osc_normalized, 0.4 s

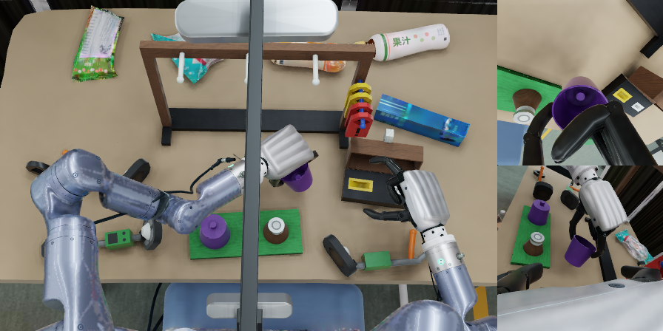R 323 -223 203, 30 85 -43, 88 -8 47, 84, tips -15 73 148, -24 142 153, -27 73 96, -43 81 86, -57 79 69. L 392 -86 111, -16 -37 -91, 58 -78 22, 61, tips 25 76 135, 44 127 148, 37 72 86, 53 78 76, 67 77 62. Camera -72 0 1278, 38 0 -93, 1 -100 0

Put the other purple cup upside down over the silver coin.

[0.001, 0.225, 0.151, 0.208, -0.046, 0.122, -0.61, 0.000, 0.000, 0.000, 0.000, 0.000, 0.000, 0.000, 0.000, 0.000, 0.000, 0.000, 0.000, 0.000, 0.000, 0.000, -0.036, 0.031, 0.101, -0.244, 0.103, 0.023, 0.08, 0.000, 0.000, 0.000, 0.000, 0.000, 0.000, 0.000, 0.000, 0.000, 0.000, 0.000, 0.000, 0.000, 0.000, 0.000]
